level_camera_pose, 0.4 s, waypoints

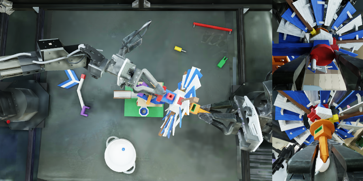R 161 428 -17, -96 16 23, 27 73 63, 13. L 52 424 32, 91 5 -41, 5 -100 0, 42. Camera 694, -2 100 9, 100 2 0
R540607246404516523527573563013 L513606258591505459505400500042

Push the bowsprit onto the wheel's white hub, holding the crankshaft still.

R540607246404516522527573564000 L513606258591505459505400500000
